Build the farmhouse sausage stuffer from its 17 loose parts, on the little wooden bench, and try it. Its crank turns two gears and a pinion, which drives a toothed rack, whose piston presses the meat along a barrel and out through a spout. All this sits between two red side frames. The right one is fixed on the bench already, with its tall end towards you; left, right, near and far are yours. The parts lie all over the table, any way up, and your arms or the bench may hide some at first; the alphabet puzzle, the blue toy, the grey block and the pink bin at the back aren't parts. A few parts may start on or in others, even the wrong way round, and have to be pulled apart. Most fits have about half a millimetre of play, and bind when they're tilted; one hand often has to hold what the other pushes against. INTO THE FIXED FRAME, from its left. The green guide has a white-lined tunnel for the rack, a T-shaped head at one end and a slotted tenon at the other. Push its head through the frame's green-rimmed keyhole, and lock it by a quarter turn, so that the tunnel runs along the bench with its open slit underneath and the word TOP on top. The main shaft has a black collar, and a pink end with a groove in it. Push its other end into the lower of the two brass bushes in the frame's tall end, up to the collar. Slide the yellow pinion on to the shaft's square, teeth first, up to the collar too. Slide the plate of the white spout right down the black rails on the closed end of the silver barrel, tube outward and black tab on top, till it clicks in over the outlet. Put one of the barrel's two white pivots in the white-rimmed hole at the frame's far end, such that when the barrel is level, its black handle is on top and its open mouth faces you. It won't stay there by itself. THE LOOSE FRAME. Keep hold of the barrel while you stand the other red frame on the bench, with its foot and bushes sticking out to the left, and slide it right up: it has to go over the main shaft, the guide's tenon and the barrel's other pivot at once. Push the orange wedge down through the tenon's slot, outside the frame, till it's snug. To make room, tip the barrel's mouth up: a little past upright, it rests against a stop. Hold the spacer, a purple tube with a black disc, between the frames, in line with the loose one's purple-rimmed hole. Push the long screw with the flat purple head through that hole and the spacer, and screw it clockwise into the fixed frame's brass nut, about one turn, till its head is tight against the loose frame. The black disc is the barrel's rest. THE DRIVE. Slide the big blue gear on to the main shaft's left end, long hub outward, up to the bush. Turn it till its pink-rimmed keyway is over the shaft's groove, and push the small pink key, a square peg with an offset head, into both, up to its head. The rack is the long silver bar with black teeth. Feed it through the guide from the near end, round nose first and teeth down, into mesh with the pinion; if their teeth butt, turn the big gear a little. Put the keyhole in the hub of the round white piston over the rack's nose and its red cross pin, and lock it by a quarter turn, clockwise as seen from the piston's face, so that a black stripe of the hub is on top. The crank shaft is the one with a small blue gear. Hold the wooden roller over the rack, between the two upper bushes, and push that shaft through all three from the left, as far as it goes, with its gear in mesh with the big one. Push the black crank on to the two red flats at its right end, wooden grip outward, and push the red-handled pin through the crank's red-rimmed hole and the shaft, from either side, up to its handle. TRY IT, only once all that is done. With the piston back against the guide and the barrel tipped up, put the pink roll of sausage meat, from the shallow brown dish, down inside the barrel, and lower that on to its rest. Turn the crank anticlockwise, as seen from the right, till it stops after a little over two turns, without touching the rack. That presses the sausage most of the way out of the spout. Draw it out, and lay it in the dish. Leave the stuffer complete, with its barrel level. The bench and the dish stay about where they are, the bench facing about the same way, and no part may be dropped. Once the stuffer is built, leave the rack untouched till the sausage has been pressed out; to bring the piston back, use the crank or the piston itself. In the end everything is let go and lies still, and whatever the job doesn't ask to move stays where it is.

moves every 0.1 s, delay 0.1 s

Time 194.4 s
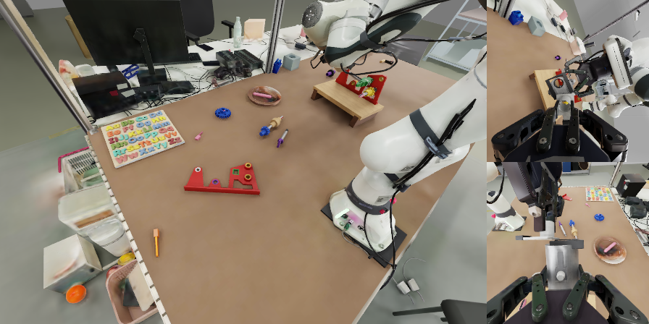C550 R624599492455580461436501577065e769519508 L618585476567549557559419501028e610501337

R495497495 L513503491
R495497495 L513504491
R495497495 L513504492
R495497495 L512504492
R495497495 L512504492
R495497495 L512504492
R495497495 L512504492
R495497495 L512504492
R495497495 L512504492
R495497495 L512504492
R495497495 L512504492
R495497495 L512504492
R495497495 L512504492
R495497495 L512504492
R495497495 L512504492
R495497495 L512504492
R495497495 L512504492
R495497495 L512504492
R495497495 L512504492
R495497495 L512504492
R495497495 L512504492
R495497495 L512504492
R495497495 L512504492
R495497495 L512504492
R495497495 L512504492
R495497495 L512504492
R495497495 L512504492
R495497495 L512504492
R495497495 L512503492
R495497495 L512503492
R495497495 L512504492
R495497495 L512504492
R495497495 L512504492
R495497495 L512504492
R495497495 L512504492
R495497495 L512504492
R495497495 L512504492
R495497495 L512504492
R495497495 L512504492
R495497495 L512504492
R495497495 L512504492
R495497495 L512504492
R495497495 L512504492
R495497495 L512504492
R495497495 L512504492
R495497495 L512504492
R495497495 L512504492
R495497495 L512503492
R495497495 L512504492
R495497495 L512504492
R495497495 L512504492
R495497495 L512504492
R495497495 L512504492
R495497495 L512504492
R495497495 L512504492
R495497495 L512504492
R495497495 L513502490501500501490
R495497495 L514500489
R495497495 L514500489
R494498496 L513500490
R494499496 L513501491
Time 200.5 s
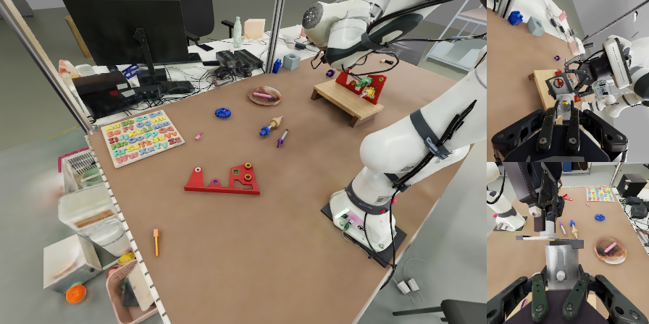C550 R624598491455580461435501576065e770519508 L618584475567548557558419500028e610501337

R494499497 L513502491
R494500497 L513502491
R494500497 L513502491
R494500497 L513502491
R494500497 L513502491
R494500497 L513502491
R494500497 L513502491
R494500497 L513502492
R494500497 L513502492
R494500497 L513502492
R494500497 L513502492
R494500497 L513502492
R494500497 L513502492
R494500497 L513502492
R494500497 L513502492
R494500497 L513502492
R494500497 L513502492
R494500497 L513502492
R494500497 L513502492
R494500497 L513502492
R494500497 L513502492
R494500497 L513502492
R494500497 L513502492
R494500497 L513502492
R494500497 L513502492
R494500497 L513502492
R494500497 L513502492
R494500497 L513502492
R494500497 L513502492
R494500497 L513502492
R494500497 L513502492
R494500497 L513502492
R494500497 L513502492
R494500497 L513502492
R494500497 L513502492
R494500497 L513502492
R494500497 L513502492
R494500497 L513502492
R494500497 L513502492
R494500497 L513502492
R494500497 L513502492
R494500497 L513502492
R494500497 L513502492
R494500497 L513502492
R494500497 L513502492
R494500497 L513502492
R494500497 L513502492
R494500497 L513502492
R494500497 L513502492
R494500497 L513502492
R494500497 L513502492
R494500497 L513502492
R494500497 L513502492
R494500497 L513502492
R494500497 L513502492
R494500497 L513501491
R494500497 L514499489
R494500497 L514499489
R494500497 L514500490
R494500498 L514500490
R494501498 L514501491
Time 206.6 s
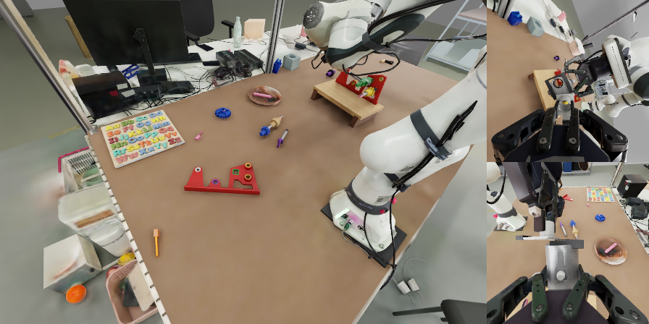C550 R624598491455580460435501576065e770519508 L618584475567548557558419500028e610501336

R494501499 L514501491
R494501499 L514501491
R494501499 L514501491
R494501499 L514501491
R494501499 L514501491
R494501499 L514501491
R494501499 L514501491
R494501499 L514501491
R494501499 L514501491
R494501499 L514501491
R494501499 L514501491
R494501499 L514501491
R494501499 L514501491
R494501499 L514501491
R494501499 L514501491
R494501499 L514501491
R494501499 L514501491
R494501499 L514501491
R494501499 L514501491
R494501499 L514501491
R494501499 L514501491
R494501499 L514501491
R494501499 L514501491
R494501499 L514501491
R494501499 L514501491
R494501499 L514501491
R494501499 L514501491
R494501499 L514501491
R494501499 L514501491
R494501499 L514501491
R494501499 L514501491
R494502501 L509502491
R494502503 L506502491
R494502503 L506502492
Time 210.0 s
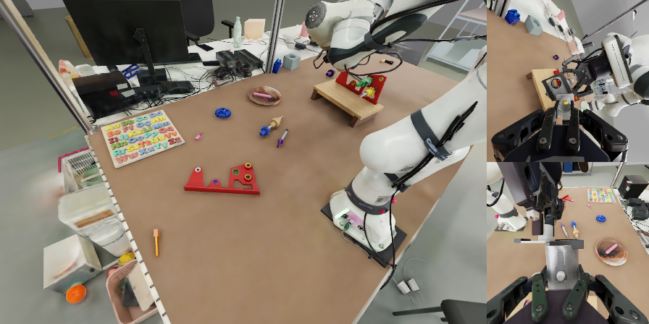C550 R624597489456580460434501576065e770519507 L620583474567548557558419499028e610501335

R494502504 L506502492
R494502504 L506502493
R494502504 L506502493
R494502504 L506502493
R494502504 L506502493
R494502504 L506502493
R495501504 L505502493
R496500503 L504502494
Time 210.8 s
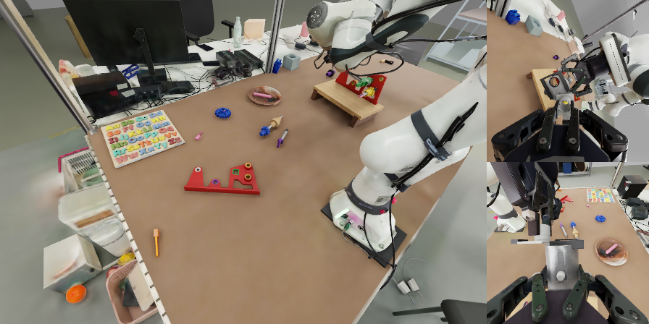C550 R624598490455580460435502576065e769519507 L621583474567548557559419499028e611501334

R497499502 L502502496
R499498501 L500502497
L500502498
L500503498
L500503499
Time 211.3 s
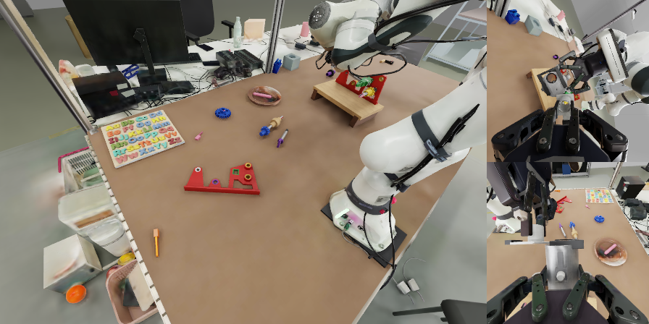C550 R623598490454579460436501577065e769520508 L622583473566548557559419499028e611501332

L500503499
L500503499
L499503499
L499503499
L499503499
L499503499
L499503499
L499503499
L499503499
L499502499
L499502500
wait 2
L497501501
L495501502
L493502502
L491502503
L489502504
L488502504
L487502505
L487502506
R502501499 L487502507
R502501499 L487503508
R502501499 L486503509
R502501499 L485502510
R502501499 L486502510
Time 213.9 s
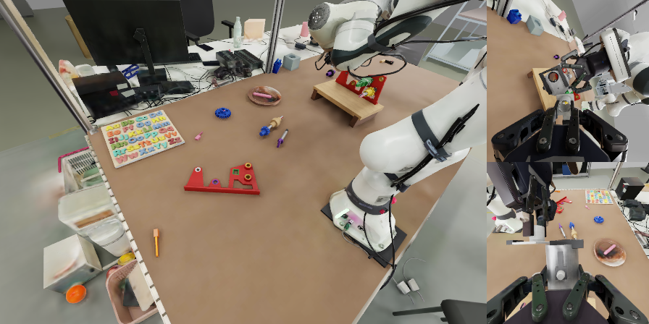C550 R622597491454579460436501577065e769520508 L621584472566548558559419500028e611501333

R502501499 L487501510
R502501499 L487500510
R502501499 L487500510
R502501499 L487500510
R502501499 L487500510
R502501499 L487500510
R502502499 L489499509
R502502498 L492498506
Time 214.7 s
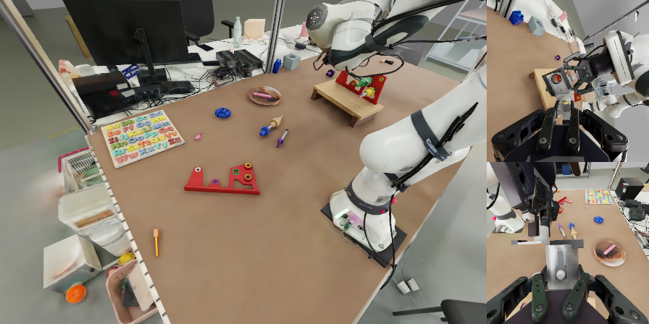C550 R622597491454579460436501577065e769520508 L619585474566549558559419501028e610501334

R502502498 L496497503
R502503498 L499497500
R502502498 L500496499
R502503498 L500496499
R502503498 L500496499
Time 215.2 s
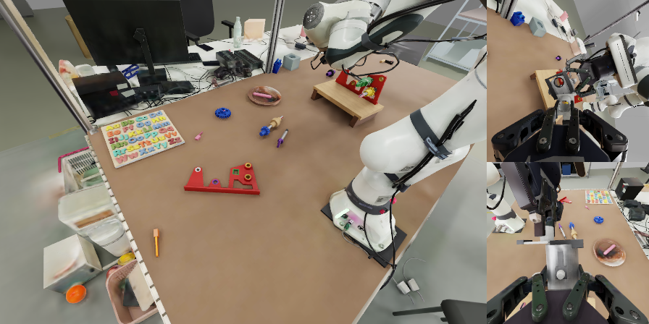C550 R622597491454579460436501577065e769520508 L618585475566549557559419501028e610501336

R502503498 L500497499
R502503498 L500497499
R502503498 L500497499
R502503499 L500497499
R502503499 L500497499
R501503500 L500497500
R501502501 L501497500
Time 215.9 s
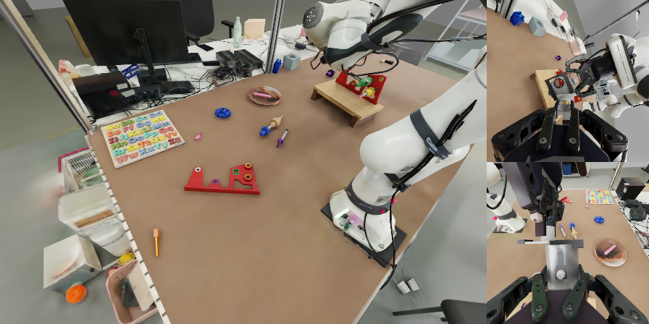C550 R623597490454579460435501576065e769520508 L618585475566549557559419501028e610501337

R501503501 L501497500
R501503501 L501498500
R501503501 L502498501
R501503501 L503498501501500501490
R501503501 L503498502
R501503501 L504498502
R501503501 L505498502
R501503501 L505498502
R501502501 L504498502
R501502501 L504498502
R501502501 L504497502
L504497502
L504497502
L504497502
L504497502
L503497502
L502497502
L501497502
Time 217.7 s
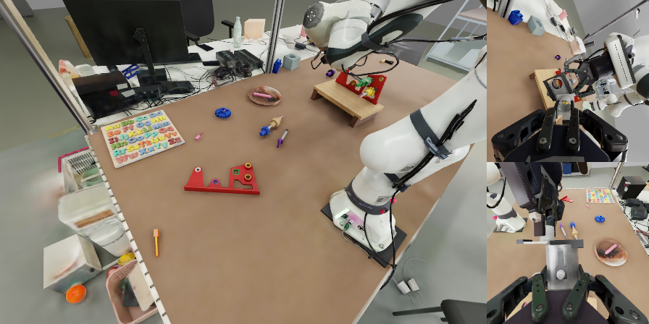C550 R623598490454579460435501576065e769520508 L619585475566549556559420500028e610501337

L500498501
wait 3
L500499501
hold
L500500500
hold
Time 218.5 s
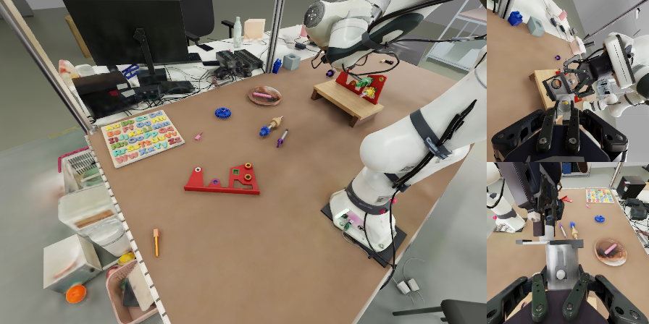C550 R623598490454579460435501576065e769520508 L619585476566549557560420500028e610501337

L501501500
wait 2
L501502500
L501502500
L501503500
L501503500
L501504500
L501504500
L501505499
L501506499
L500506499
L500507498
L499508498
L499509498
L498510498
L498510497
L497511497
L497511497
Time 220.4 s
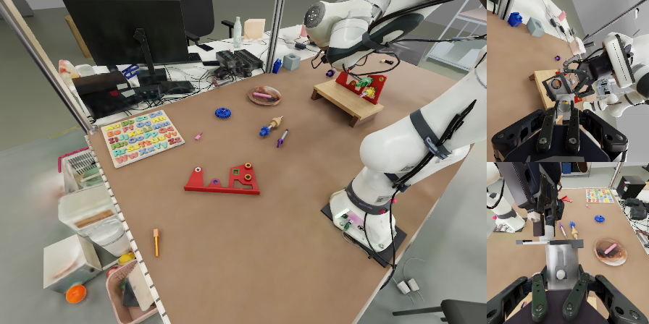C550 R623598490454580460436501576065e769520508 L619585476566549557560420499028e610501337

L497510497
R499499499 L497510497
R499499499 L497510497
R499499499 L497510497
L497510497
R499498499 L497510497
R498498500 L497509498
R498498501 L498507499
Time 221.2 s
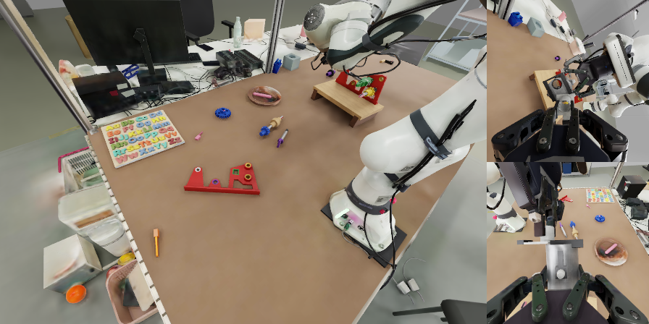C550 R623598490455580460435502576065e769520508 L619586475566548558560420499028e610501337

R498498502 L499505499
R498498502 L501503500
R498498502 L501502500
R498498502
R498498502
R498498502
R498498502
R498498502
R498498502
R498498502
R498498502
R498498502
R499498502 L501502500499500499490
R499499502 L501502499498499498490
R499499501 L502503499497498497490
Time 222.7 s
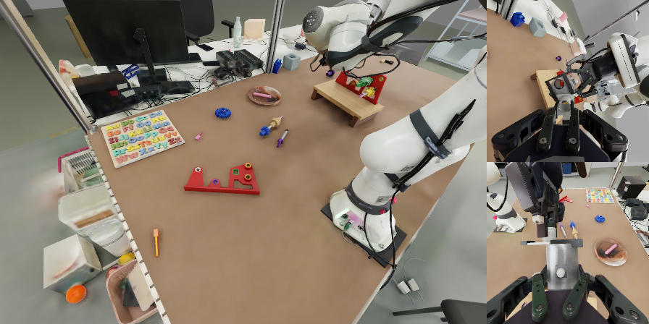C550 R623598490454579460435501576065e769520508 L618587475565549558560420500028e610501337

L502504499496498497490
L502504498495497496490
L502505497494497496490
L502505497493497496490
L502505497493496496490
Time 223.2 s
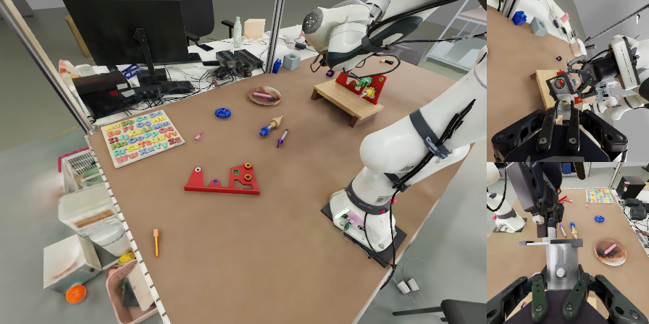C550 R623598490454579460436501576065e769520508 L618587476565548559557418503028e610501337

L502504498493496497490
L502504498492496498490
L502504498492496498490
L502503499491496499490
L502503499491496498490
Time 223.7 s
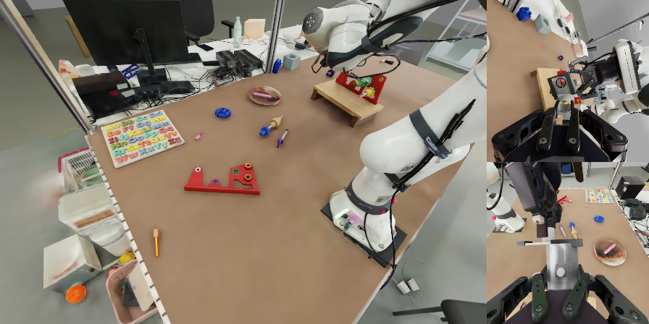C550 R623598491454579460436501577065e769520508 L618587476565548559554416509027e610501337

R500499498 L501502499490497497490
R500499498 L501502499490497497490
R500499497 L500502500490497496490
R500499497 L500501499490497496490
R500500497 L500501499490497496490
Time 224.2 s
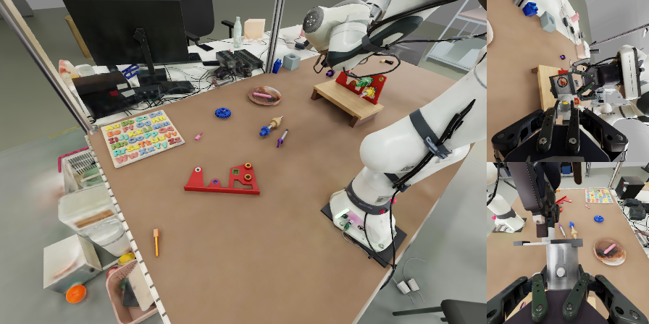C550 R623598491454579460436501577065e769520508 L618587476565548559548414518027e610501337

R500500497 L500500499491497496490
R500500497 L501500498491497496490
R500500497 L501499498492497496490
R500500497 L501499497492496496490
R500500497 L501499497493497498490
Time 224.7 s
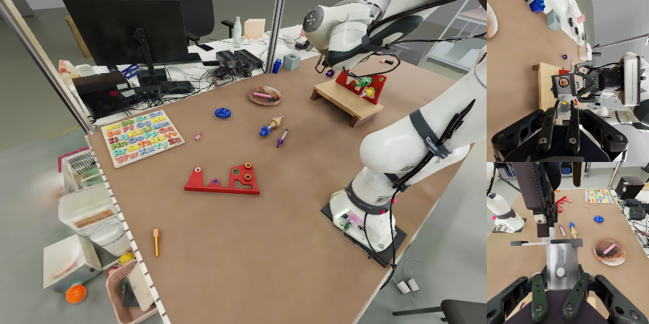C550 R623598491454579460436501577065e769520508 L618586476565548559542413525027e610501337

R500500498 L501499497494498499490
R500500498 L501499497496499500490
R500500498 L501500497496500500490
R500500498 L501500497496500501490
R500500498 L501500497496500501490
R500500498 L501500497496500501490
R500500498 L501500497497500501490
R500500498 L501500497497500501490
R500500498 L501500497497500501490
R500500498 L501500497497500501490
R500500498 L501500497497500501490
R500500498 L501500497497500501490
R500500498 L500500498497500501490
R500500498 L499499500
R500500498 L498499501
R500500498 L497499502498500500490
R500500498 L495499504
R500500498 L494499505
R501501498 L493499506
R501501498 L492500507499500499490
R501501497 L492500508
R501502497 L491500509
R501502497 L491500509
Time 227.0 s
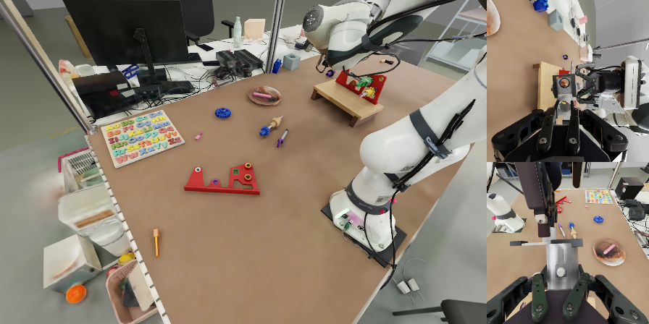C550 R623597491454579460436501577065e769520508 L617586476565548559540413528027e610501337

R501502497 L492501508
R501502497 L493501507
R501502497 L494501507
R501502497 L494501506
R501502497 L494501506
R501502497 L494501506
R501502497 L494501506
R501502497 L494501506
R501502497 L494501506
R501502497 L494501506
R501502497 L494501506
R501502497 L494501506
R501502497 L496499502499500499516
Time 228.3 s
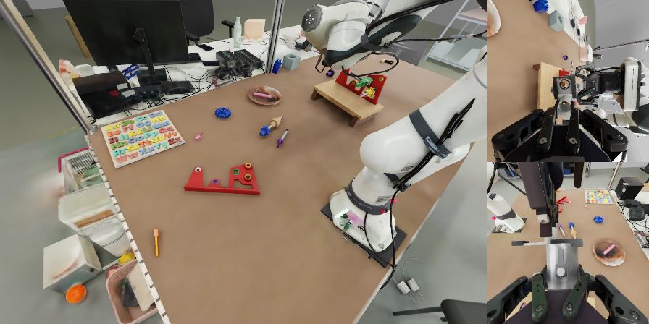C550 R622597491454579460436501577065e769520508 L617586477565548559539413528027e610501338

R501502497 L498498498498501498516
R501502497 L498498498498501498516
R503506502 L498496498499501498509
R504508503 L499493500514512511500
R504508503 L499493500528522524500
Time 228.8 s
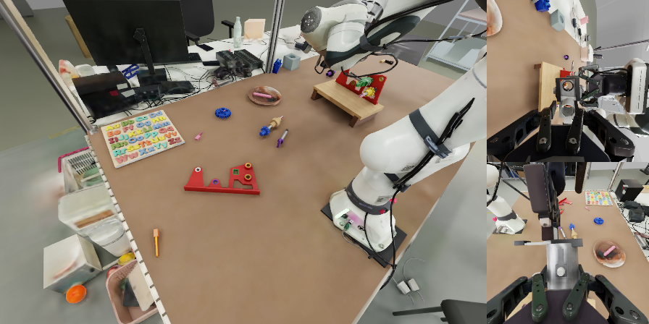C550 R622596490453579460436501576065e769520507 L616587477565549559541413527044e610501339

R504508503 L499493500539530534500
R504508505 L499492500544534539500
R504508506 L500491500547536542500
R504508505 L501489501548537542500
R504508505 L501488501548536542500
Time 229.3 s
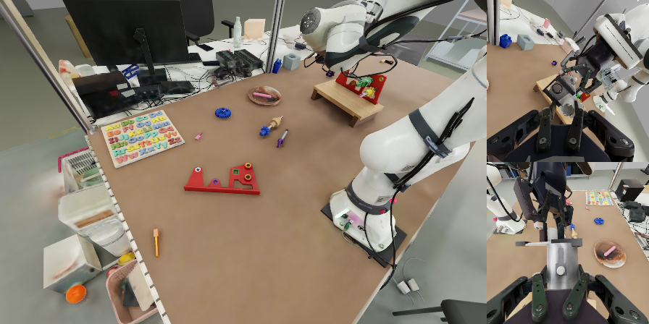C550 R622596489453579460435501576065e769520507 L616589476565549558574441467044e610501339

R503507505 L501488501548536542500
R503506505 L498488503535523530500
R502504505 L496489506522510518500
R502503505 L493489508512501509500
R502503505 L493490507507497505500
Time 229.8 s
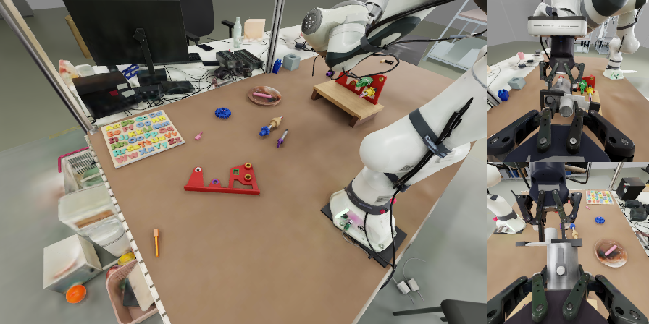C550 R622597489454579460436501576065e769520507 L616588478565549559569497427044e610501339

R502502505 L493491507505496503500
R502502504 L493491507504496502500
R502501502 L492491508503496502500
R502501500 L490491508503496501500
R502501499 L489491510503496501500
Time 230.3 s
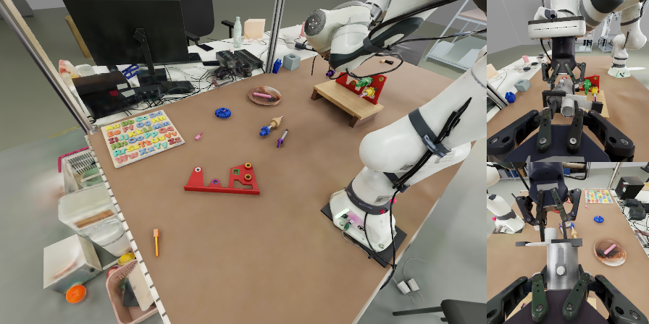C550 R622598491454579460436502577065e769520508 L616589480562548562570502429044e610501339

R502501498 L487491511503496501500
R502500498 L486490512503495502500
R502500497 L484490514503495502500
R501500496 L482490515503495502500
R501499495 L481490517503495502500
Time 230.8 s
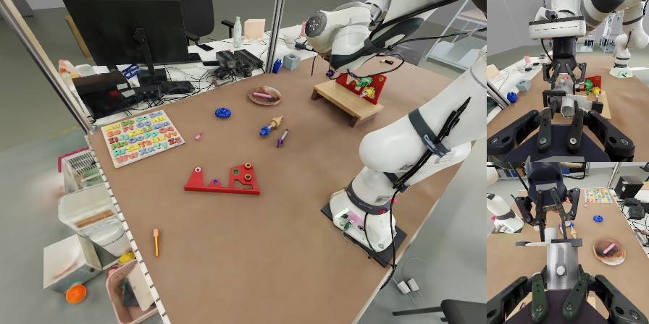C550 R622598492454579460437502577065e769520508 L616589481561548564571503430044e610501340

R501499495 L479490518502495502500
R501499494 L477489520502495502500
R501499493 L475489522502495502500
R501499492 L474489523503495502500
R501498491 L472489523503495502500
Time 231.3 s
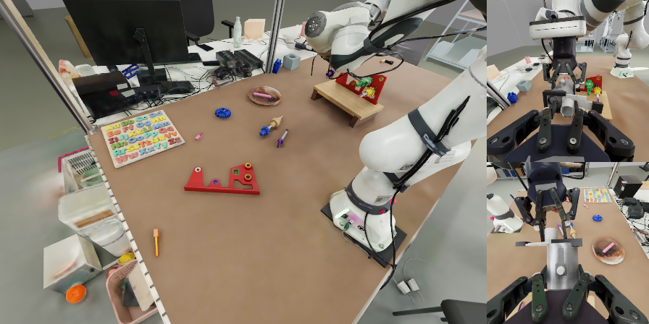C550 R622598493454579461437501578065e769520508 L616589482560548564571503430044e610501341

R502498489 L470489524503495502500
R502498487 L468488524503494502500
R502498486 L467488525502494502500
R502498484500497500490 L468488523502494501500
R503498482500497500490 L468488521502494501500
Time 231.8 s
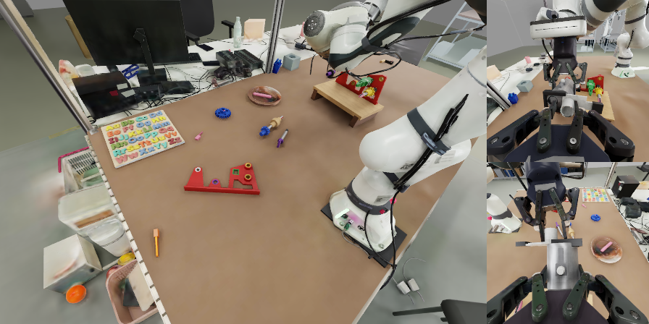C550 R622598495453579462438501578065e769520508 L615589484560548564571504430044e609501343

R503498481500496500490 L469488520502494501500
R503498480500496499490 L469488519502494501500
R503497480500496499490 L469488519502494501500
R503497479500496499490 L469487519502494501500
R503497479500496499490 L469487518503494501500
R503497479500496499490 L469487518503494501500
R503497479500496499490 L469487518503494501500
R503497479500496499490 L469487518503494501500
R503497479500496499490 L469487518503494501500
R503497479500496499490 L469487518503494501500
R503497479500496499490 L469487518503494501500
R503497479500496499490 L500500500500500500500
R503497479500496499490
R503497480499496500490
R501494481499497500490 L497496502
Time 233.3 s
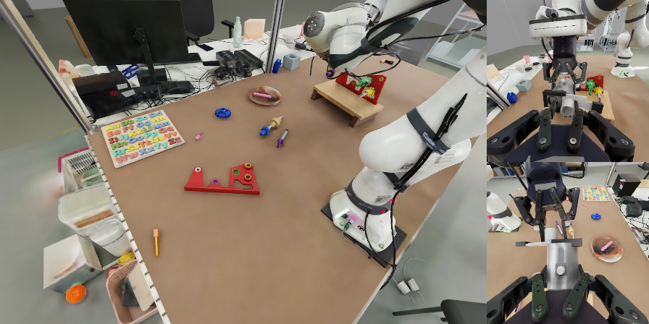C550 R623599495454580462438501578065e769520508 L616591484561548563571503430044e609501344

R499492483 L495494504
R499491484 L495493505
R499490484 L493492506
R499491484 L492491508503498500500
R499491484 L490490509503498500500
R499490484 L488489511504497500500
R499490484 L487488513504497500500
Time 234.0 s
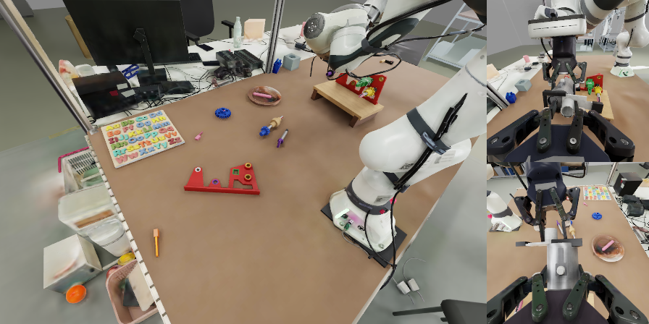C550 R623600494454580462437502578065e769520508 L616591483561548563571503429044e609501344

R499490484 L485487514504496500500
R499490483 L484486515504496500500
R499490483 L482485516504495500500
R499491482499497501490 L482485516504495500500
R499491482499497501490 L483485516504496500500
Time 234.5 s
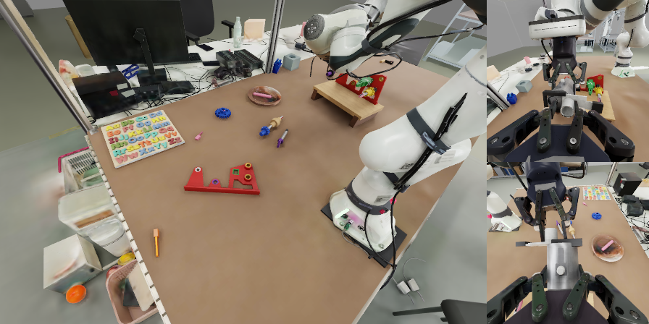C550 R623600495454580462438501578065e769520508 L616591484561547564571504430044e609501344

R499491481499497501490 L483486515503496500500
R499491481499497501490 L483486515503496500500
R499491481499497501490 L483486515503496500500
R499491481499497501490 L483486515503496500500
R499491481499497501490 L483486515503496500500
R499491481499497501490 L483486515503496500500
R499491481499497501490 L483486515503496500500
R499491481499497501490 L483486515503496500500
R499491481499497501490 L483486515503496500500
R499491481499497501490 L483486515503496500500
R499491481499497501490 L483486515503496500500
R499491481499497501490 L500500500500500500500
R499491481499497501490
R499491481499497501490
R498489483 L498498501
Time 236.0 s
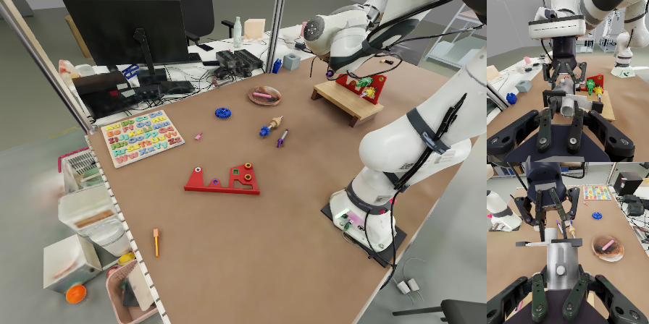C550 R624601495454580462437502578065e769520508 L616592484561547564571504430044e609501344

R497488484 L497496503
R497487484 L497495503
R497487484 L495494505
R497487484 L494493506502499500500
R497487484 L492492508
R497487484 L491491510502498500500
R497487484 L489490511503497500500
R497487484 L488489513503496500500
R497487484 L486488514503496500500
R497488484 L485488515503496500500
R497488483 L485488515503496500500
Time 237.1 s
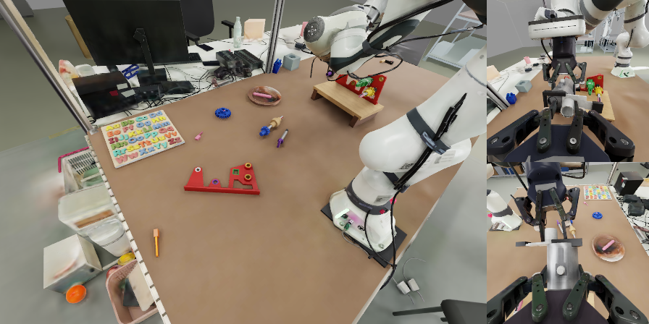C550 R624601494455580462437502578065e769520508 L616592484561547564571504430044e609501344

R497488483 L485488515503496500500
R497488483 L485488515503496500500
R498489483 L485489515502496500500
R498489483 L486489514502496500500
R498489483 L486489514502496500500
R498489483 L486489514502496500500
R498489483 L486489514502496500500
R498489483 L486489514502496500500
R498489483 L486489514502496500500
R498489483 L486489514502496500500
R498489483 L486489514502496500500
R498489483 L486489514502496500500
R498489482 L500500500500500500500
R498489483
R498489483
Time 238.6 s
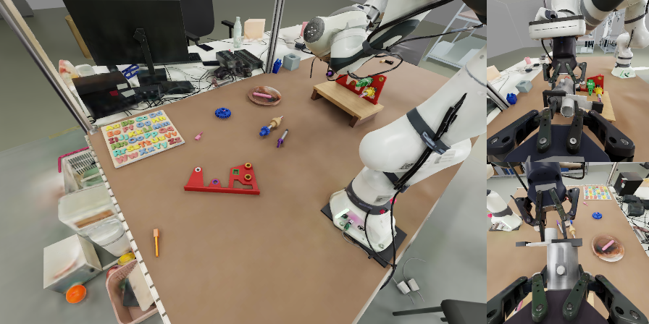C550 R624601495454580462437501578065e769520508 L616592484561546564571504430044e609501344

R497488483 L499498501
R497487484 L499497502
R496487484 L498496502
R496487485 L498496503
R496487485 L497495504
R496487485 L496493506501499500500
R496487485 L495493507
R496487485 L493492508502498500500
R496487485 L492491510502497500500
R496487485 L491490511502497500500
R496487485 L490489512503496500500
R496487485 L489488514503496500500
R496487485 L488487515503496501500
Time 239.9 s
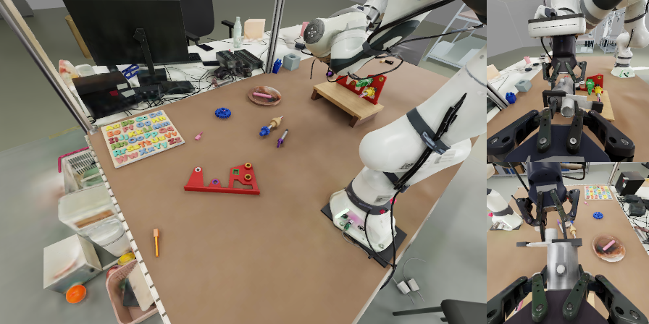C550 R624601494455580461437501577065e769520508 L617593483561547564571503430044e609501344

R497488484 L487486515503495501500
R497488484 L487486515503496501500
R497488484 L487487515503496501500
R497488483 L487487515502496501500
R497488483 L487487515502496501500
R497488483 L487487515502496501500
R497488483 L487487515502496501500
R497488483 L487487515502496501500
R497488483 L487487515502496501500
R497488483 L487487515502496501500
R497488483 L487487515502496501500
R497488483 L487487515502496501500
R497488483 L487487515502496501500
R497488483 L487487515502496501500
R497488483 L500500500500500500500
R497488483
R497488483
